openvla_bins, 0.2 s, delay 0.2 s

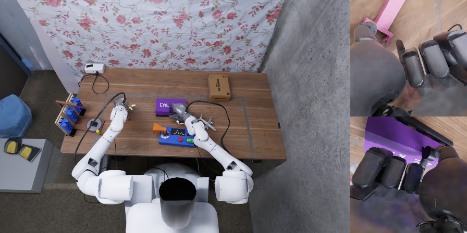R -35 -21 1414, -36 31 88, -5 94 -34, 20, tips -55 -149 227, -55 -179 230, -21 -142 134, -1 -145 130, 17 -145 120. L -350 -25 1434, -42 54 73, -29 -84 45, 45, tips -80 140 216, -80 198 217, -35 150 115, -16 152 116, 7 158 114. Camera 1306, 2 -49 -87

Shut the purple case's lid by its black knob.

127 132 131 128 128 128 34 128 128 128 128 128 128 128 128 128 128 128 128 128 128 128 128 128 128 128 128 128 119 128 128 128 128 128 128 128 128 128 128 128 128 128 128 128
